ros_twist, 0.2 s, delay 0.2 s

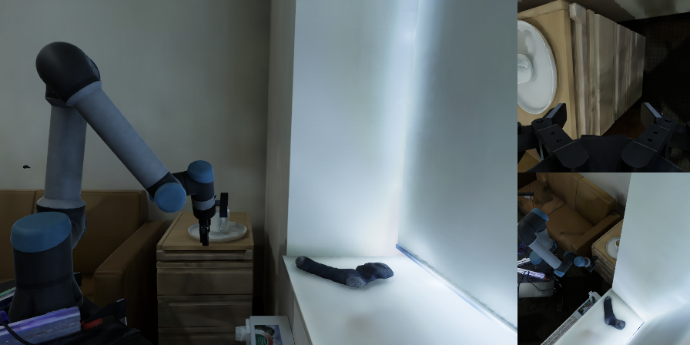R 496 -28 302, 40 34 -85, -64 -56 -53, 85. Camera -278 -852 670, 79 61 -13, 61 -79 2

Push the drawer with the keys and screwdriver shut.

finished: true
